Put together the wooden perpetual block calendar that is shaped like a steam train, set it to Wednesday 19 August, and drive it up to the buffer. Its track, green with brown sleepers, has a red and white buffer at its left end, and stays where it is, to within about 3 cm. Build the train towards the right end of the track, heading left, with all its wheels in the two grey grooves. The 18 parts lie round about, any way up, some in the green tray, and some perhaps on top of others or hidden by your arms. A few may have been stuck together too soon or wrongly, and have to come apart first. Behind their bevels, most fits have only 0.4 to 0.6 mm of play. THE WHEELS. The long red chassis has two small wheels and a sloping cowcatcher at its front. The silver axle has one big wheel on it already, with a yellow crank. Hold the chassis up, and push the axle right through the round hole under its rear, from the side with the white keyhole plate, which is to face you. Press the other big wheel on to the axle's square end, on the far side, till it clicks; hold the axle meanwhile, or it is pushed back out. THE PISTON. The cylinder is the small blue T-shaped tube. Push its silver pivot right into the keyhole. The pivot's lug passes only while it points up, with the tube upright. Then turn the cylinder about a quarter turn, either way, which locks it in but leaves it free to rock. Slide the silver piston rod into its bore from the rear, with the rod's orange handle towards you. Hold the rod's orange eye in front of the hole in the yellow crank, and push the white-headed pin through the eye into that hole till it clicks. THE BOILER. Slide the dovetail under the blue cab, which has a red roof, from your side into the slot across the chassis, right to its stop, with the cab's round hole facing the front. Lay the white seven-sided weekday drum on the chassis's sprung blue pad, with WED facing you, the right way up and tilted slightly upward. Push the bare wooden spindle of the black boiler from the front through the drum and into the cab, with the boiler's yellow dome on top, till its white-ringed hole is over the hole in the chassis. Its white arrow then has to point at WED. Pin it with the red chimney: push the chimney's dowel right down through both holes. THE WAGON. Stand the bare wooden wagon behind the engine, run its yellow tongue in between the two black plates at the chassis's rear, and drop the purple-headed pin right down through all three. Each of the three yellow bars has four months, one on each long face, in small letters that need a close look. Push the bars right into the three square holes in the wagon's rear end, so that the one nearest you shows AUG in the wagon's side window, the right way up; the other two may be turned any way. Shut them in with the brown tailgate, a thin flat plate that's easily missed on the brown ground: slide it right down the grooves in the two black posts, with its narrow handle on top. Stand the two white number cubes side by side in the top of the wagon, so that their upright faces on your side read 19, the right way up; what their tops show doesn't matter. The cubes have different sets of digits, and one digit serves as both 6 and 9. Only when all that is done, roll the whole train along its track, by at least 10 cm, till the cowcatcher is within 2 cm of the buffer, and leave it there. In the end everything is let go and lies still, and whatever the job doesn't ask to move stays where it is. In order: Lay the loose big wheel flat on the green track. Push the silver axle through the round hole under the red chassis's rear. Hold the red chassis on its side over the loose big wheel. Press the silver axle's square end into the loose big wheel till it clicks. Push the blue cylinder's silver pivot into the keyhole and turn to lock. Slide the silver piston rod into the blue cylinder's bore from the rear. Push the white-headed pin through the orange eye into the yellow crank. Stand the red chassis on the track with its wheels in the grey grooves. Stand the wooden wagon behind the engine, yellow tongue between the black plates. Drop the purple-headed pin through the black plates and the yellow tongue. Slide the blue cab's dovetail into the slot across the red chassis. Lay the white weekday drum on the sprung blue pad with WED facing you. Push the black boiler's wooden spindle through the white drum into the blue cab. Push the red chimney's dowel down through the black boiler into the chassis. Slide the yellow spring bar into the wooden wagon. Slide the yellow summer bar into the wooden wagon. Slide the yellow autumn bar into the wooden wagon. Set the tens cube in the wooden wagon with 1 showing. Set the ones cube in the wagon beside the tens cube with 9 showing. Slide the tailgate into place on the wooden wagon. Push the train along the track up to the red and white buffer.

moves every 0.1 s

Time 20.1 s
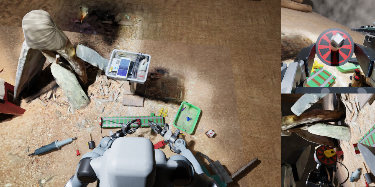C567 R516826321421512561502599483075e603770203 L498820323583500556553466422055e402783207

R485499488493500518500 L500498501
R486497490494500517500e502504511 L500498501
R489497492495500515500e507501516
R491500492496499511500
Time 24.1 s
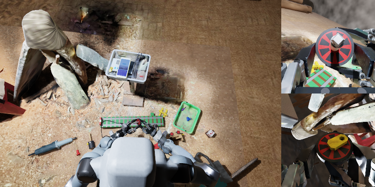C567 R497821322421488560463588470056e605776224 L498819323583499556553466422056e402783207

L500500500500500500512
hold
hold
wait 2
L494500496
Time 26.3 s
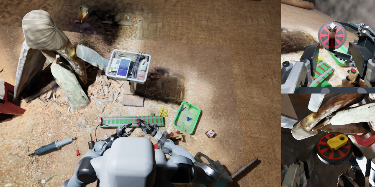C567 R497821322421488560463588470056e606776224 L488820316581506558555462426044e395775200

L507505489483496507494
Re505497508 L514501489483496506500
Re506496510 L514502490484496506500
R514501494502498493490 L514504490484496505500
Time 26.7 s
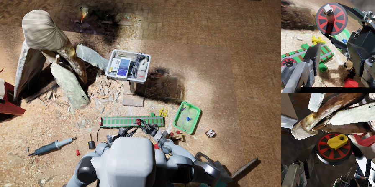C567 R498821321421489560465589470056e608774226 L492824312576529559564452441041e394770194

R528502489503496486490 L514503491485496505500
R528501491503497488490 L511502494490497503500
R527498491503497489490 L511502494490498503500
R530500488503496486490 L510509493486497505500
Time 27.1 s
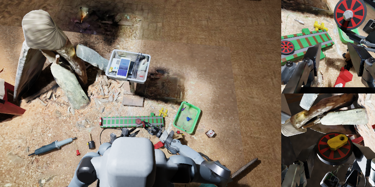C567 R509822317417501555483595472056e618762226 L495828309570545555571447453041e398771192

R528501491503497488490 L510503496490497503500
R526498491503497488490 L511503496491497503500
R530500488504497486490 L511509494487496505500
R527500492503497488490 L511504496490497503500e506511510
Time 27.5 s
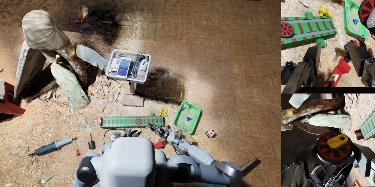C567 R520822313416515552503597476056e626747227 L499831307564558550576445466041e406776191

R525499490503497489490 L511504497490497503500e503512514
R530499488504496486490 L510511494487498506500
R527500491503497488490 L512505495490498503500
R526500491502497488490 L510505497490497503500
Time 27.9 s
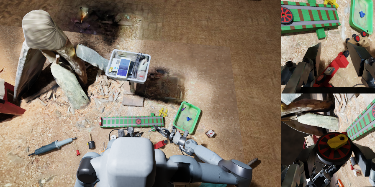C567 R531822309417527549520596481056e631733229 L502835305558570542581445480041e409781197

R530501488503496486490 L510511494487497505500e483516542
R527500491503496488490 L510508496491499504500e489514536
R526499490503497488490 L510509496491499505500
R530500488503496486490 L509514492487497506500
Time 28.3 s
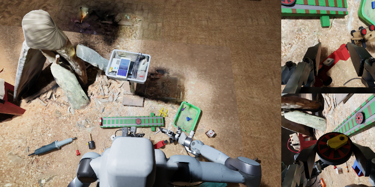C567 R542822305421540546539591487056e634717233 L505840302551580531585448492041e408787209

R525501488502496488490 L510508496490498504500e508514528
R525501489502497488490 L509510496490498504500e512514527
R531501486503496486490 L509514495487497506500
R527501488502497488490 L510511496489498504500
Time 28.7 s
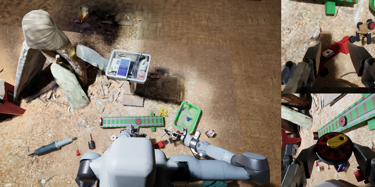C567 R554823301428553545556583493056e634703237 L509844299545587519589454504041e416793218

R511501493500499495490 L510512496488497504500e515511528
R501501497 L508517494485496507500e516512537
L512518494484497508500
L514519492483496507500
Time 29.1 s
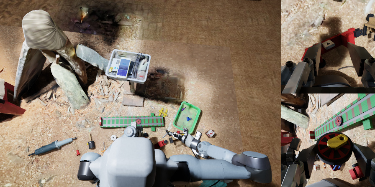C567 R555823300429554544558581493056e633700239 L513850296537593501591464518041e424797231

L513521492482495507500e489501572
L510522494483496508500e474493591
L504526499485498510500
L508526495484497509500
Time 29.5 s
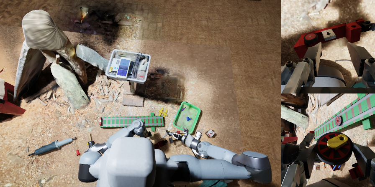C567 R555823300429554544558581493056e633700239 L519858292529593479592479532041e423796257

L507526493484497508500e512491547
L505523496486497507500e513491538
L503520498489497506500
L503516498492498505500
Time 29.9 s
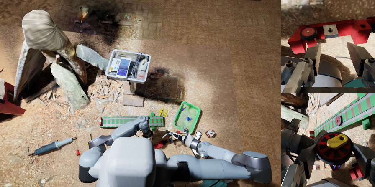C567 R555823300429555544558581493056e633700239 L522865290523590464592492539041e428794270

L502513497493499504500e507493520
L502510497494499503500e502491524
L498511501497499503500
L499510499496499503500
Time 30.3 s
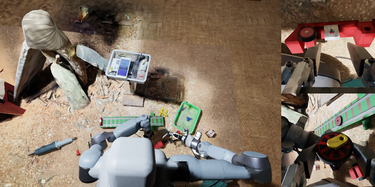C567 R555823300429555544558581493056e633700239 L523870289520588457591499541041e431791277

L502508497495499502500e504492517
L502507498496499502500e503490522
L496508502498500503500
L496505500
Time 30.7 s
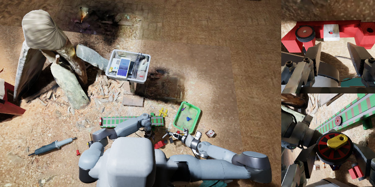C567 R555823300429555544558581493056e633700239 L524872288519586452590503542041e432789282

L499502500e500497506
Le500497505
L498502501
L498502500
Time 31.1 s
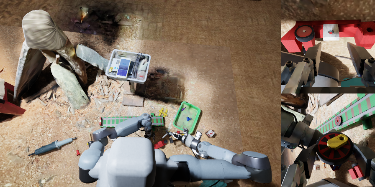C567 R555823300429555544558581493056e633700239 L524872288519586452591503542041e433788283

L498501500
L498501500
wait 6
L501509494
L502516490500500502500
L503517486
L505513488e503498504
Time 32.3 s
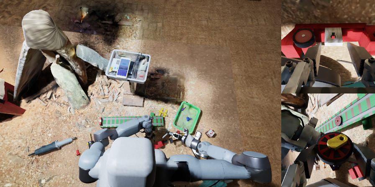C567 R555823300429555544558581493056e633700239 L525877284518586452590505542041e434789282

L503511491e501497506
L500510496
L501508497
L503506496
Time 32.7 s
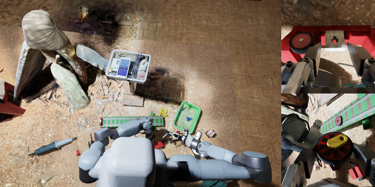C567 R555823300429555544558581493056e633700239 L525881283517586452590505542041e435789283

L504506494
L503506493
L503505494
L502503496
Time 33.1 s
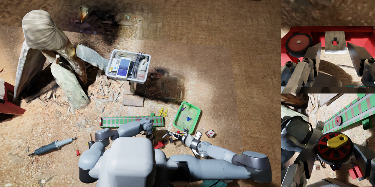C567 R555823300429555544558581493056e633700239 L525883282517586452590505542041e436789282

L502501498
L502500498500500500460
L502500498500500500460
L502500498500500500469
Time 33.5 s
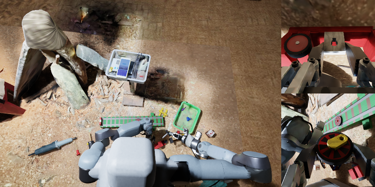C567 R555823300429555544558581493056e633700239 L525883282517586452590505542032e436789282

L502500498500500500469
L502500498500500499469
L502500498
L502500498e500498503
L502500498e500498503
L501500498
L501500498
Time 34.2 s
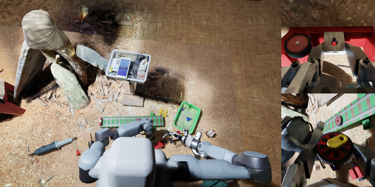C567 R555823300429555544558581493056e633700239 L525883282518586453590505543032e435788283

L501500498
L501500498
L501500498
L501500498
L501500498
L501500498
L500486500501501501490
L498473501
L493470512509503501490
L487473524516504501490
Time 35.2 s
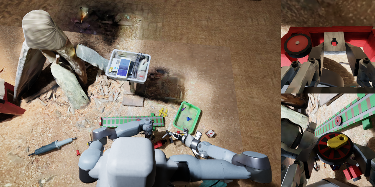C567 R555823300429555544558581493056e633700239 L522876284514590460591504541032e430787285

L483476524518505502490
L483478523518505503490e479480523
R488503507506495497490 L483481523518505503490e482477526
R476507514512491494490 L481483526519506503490
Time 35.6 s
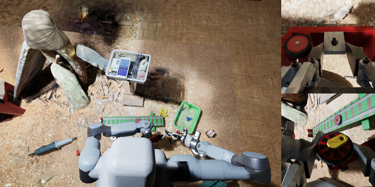C567 R553825301429555543561579500056e634703237 L514869294508598484593499536032e422780292

R469505521515491494490 L480486524518506503490
R468504522514491494490 L481487523517505503490
R468504522514490495490 L481488524518505504490e490479520
R469504522515490495490 L481489524518505504490e493477522
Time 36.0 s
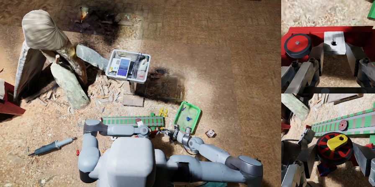C567 R540828308427554543567570525056e634719233 L506864303502600509595496529032e417775297

R471506523515491494490 L480490525519506504490
R471506522514491493490 L479491525518505504490
R470505522514490494490 L479492522518505504490
R470505522514490494490 L480492524518505504490
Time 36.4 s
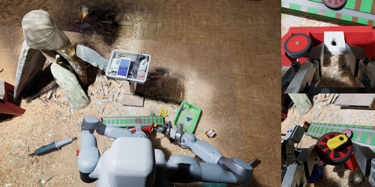C567 R529831316426553543568556548056e631736231 L497861313498594535598494521032e414770301

R471506522514491493490 L479493522517504504490e496489508
R470507520514491494490 L479493524518504504490e495492505
R469507519514490494490 L479495524518505504490
R470508519513490493490 L479497522517504504490
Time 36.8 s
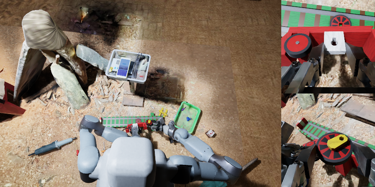C567 R517835324426552543564537567056e625752233 L490859322497582558599494513032e412768301

R470507520513490494490 L479499522516503504490
R469507520514490494490e480533513 L478500524517503504490e485513479
R482505511508494496490e487520507 L485500516510502503490e483517474
R484503509506495497490 L484506508507500503490
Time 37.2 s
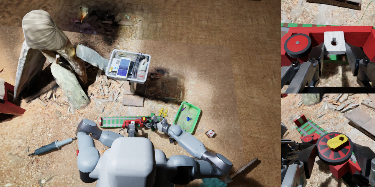C567 R507838330425552542558521578056e619762238 L483859328497569572600496507032e407771295

R484505512508494496490 L490500516510501502490
R479503512508494497490 L487502516510501503490e490512479
R488503506505496498490 L491502510506501502490e487514474
R491502505504497498490 L492504506504500501490
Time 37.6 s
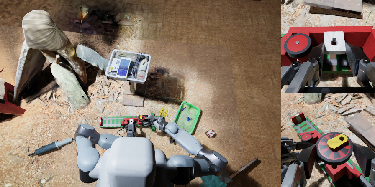C567 R502839334425551542554511584056e615767242 L480860332498561579600499504032e404775288

R491503505504497498490 L494500510506500500490
R489501505504497498490 L494500511506500501490e493509481
R492502504504497498490 L494501508504500501490e491511476
R492501504503497499490 L493502506503499500490
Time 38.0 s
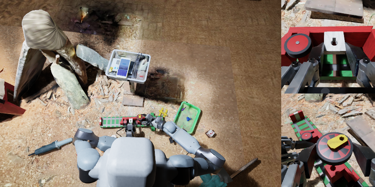C567 R499840336425551541551505586056e613769244 L478861334498556583600499503032e402778282

R493502504503497499490 L495499508504500501490
R492501504503498499490 L496499509504500501490e495507483
R492501503503498499490 L496499508504500501490e494509478
R495500501 L494500505
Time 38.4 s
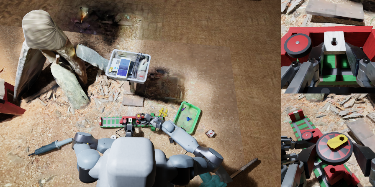C567 R496841338425551541548501587056e612771246 L477861335498553585600500502032e400781276

L496499505
L500497506
L500497505
L500496505
L501496505
L501496505
L501496505
L501496504
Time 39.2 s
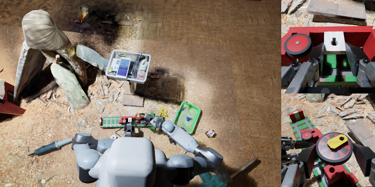C567 R496841338424551541548501588056e612771246 L476862335498552585600500502032e400781276

L500496504
L500497503
L500498503
L501498503
L500498503
L500498503
L500498503
L500498503
L500498503
L500498503
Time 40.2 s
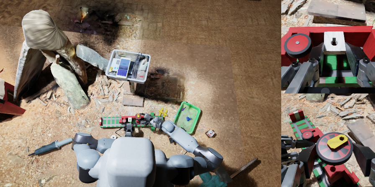C567 R496841338424551541548501588056e612771246 L476861336498552585600500503032e400781276

L500498502
L501499501
L501499501
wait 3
R500505500 L499503501
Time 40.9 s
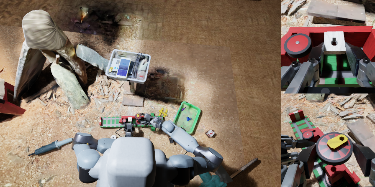C567 R496841338424551541548500588056e611771246 L476861336498552586600500503032e400781275

R500509500 L499508502
R499512500 L499509501e499506485
R499511500 L499508499e498507482
R499507499 L497506497
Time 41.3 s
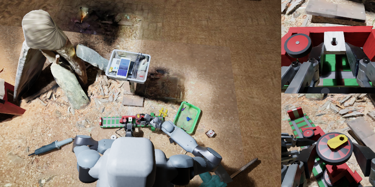C567 R496845338424551541548500588056e610772247 L477863337498551586600500503032e400783272

R500506499 L497505498
R499507499 L499504499
R499507499 L499504498e498504487
R499507499 L501503498e498505485
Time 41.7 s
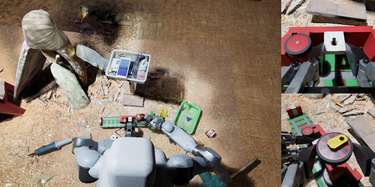C567 R496847338424551541548500588056e610773247 L476864337498551586600500502032e400784270

R499507499 L499505497
R499507499 L498504498
R498504499 L500502499
R498502499
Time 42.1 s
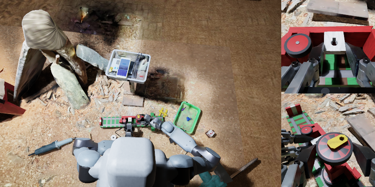C567 R496848338424551541548500588056e609773247 L476865337497552586600500503032e400785268

Le498501495
Le498501495
L500502498
L500501498
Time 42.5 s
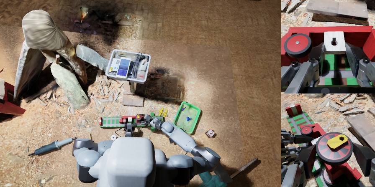C567 R496849338424551541548500588056e609773247 L476865337497551586600500503032e400785267

L500501498
L500501498
L500501498
L500501498
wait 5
L500501499
hold
hold
hold
hold
R500503499
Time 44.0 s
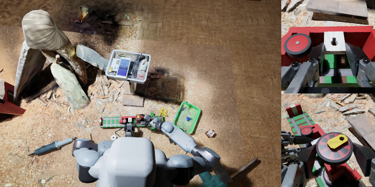C567 R496849338424551541548500588056e609774247 L476865336498552586600500503032e400785267

R499506498499501500490
R499506498
R500503499
hold
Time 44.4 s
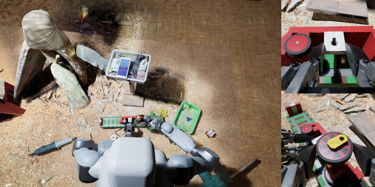C567 R496850337425551541549501587056e608774247 L476865336498552586600500503032e400785267

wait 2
R500501501
hold
R500501501499500501490
hold
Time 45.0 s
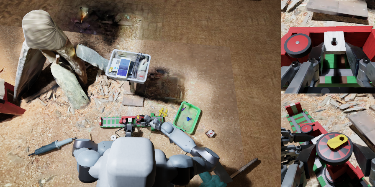C567 R496851337425551541549502587056e608774247 L476865336498552586600500503032e400785267

hold
R500500501
R500501501
hold
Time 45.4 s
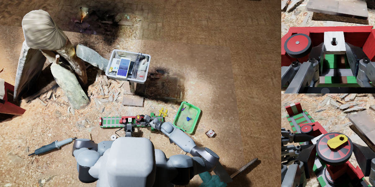C567 R496851337424551541549503587056e608774247 L476865336498552586600500503032e400785267

R500501501
hold
R500501500
R500501500
R500502500
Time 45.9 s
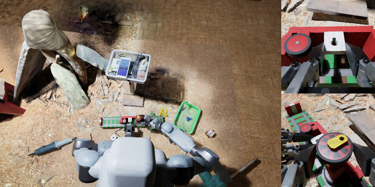C567 R496852338424551541549503587056e608775247 L476865336498552586600500503032e400785267

R499502500
R499502499
R499502499
R499502500
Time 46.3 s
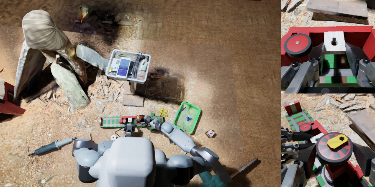C567 R496853338424551541549503587056e607775247 L476865336498552586600500503032e400785267

R499503500
R499502499
R499502499
R500502499
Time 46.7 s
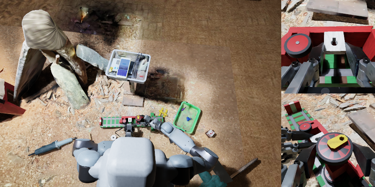C567 R496854338424551541549503587056e607775247 L476865336498552586600500503032e400785267

R500503499
R500503499
R500503499
R500503499
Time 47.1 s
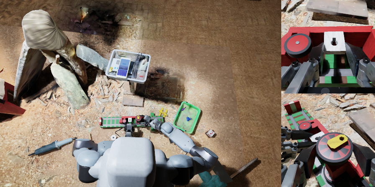C567 R496854338424551541549503587056e607776247 L476865336498552586600500503032e400785267

R500504499
R500503499
hold
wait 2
R500503500
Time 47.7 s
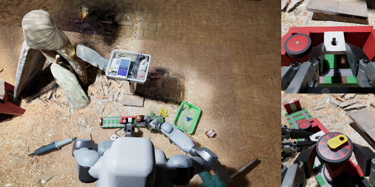C567 R496855338424551541549502587056e606776247 L476865336498552586600500503032e400785267

R500506500
R500508499
R500507500
R500507500
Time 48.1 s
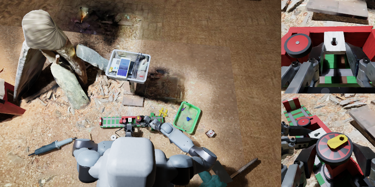C567 R496858338424551541549503587056e605777247 L476865336498552586600500503032e400785267

R500507500
R500507500
R500507500
R500507500
